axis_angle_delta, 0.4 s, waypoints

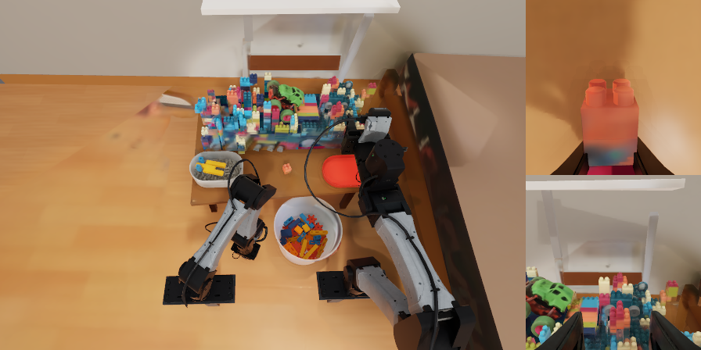R 349 -212 365, 100 0 -1, 0 -100 0, 42. L 183 102 -267, 6 -2 -100, -45 -89 -1, 24. Camera -131 46 927, 50 -2 -87, -3 -100 0

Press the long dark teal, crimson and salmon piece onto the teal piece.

right position: 0.0 0.0 0.0; gripper: 4.3
left position: -5.3 0.9 17.0; rotation: -0.55 -0.81 0.22 1.8; gripper: 0.0
